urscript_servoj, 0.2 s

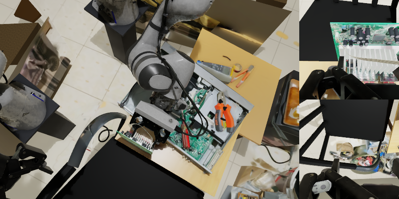R joints 17 -67 -23 -159 -27 122 10, 351 -365 387, 48 -1 -88, 0 100 -2, 89. L joints -152 -51 109 -130 -68 185 -50, 449 -115 89, 10 -76 -65, -99 -14 1, 77. Camera 526 -175 959, -17 22 -96, 79 61 0
servoj([0.3032, -1.1697, -0.3985, -2.7794, -0.4757, 2.1234, 0.1728]) # right
rq_move(0) # right
servoj([-2.6448, -0.8867, 1.9096, -2.2735, -1.1814, 3.2250, -0.8748]) # left
rq_move(33) # left

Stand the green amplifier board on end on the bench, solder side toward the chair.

rq_move(1) # right
rq_move(0) # left
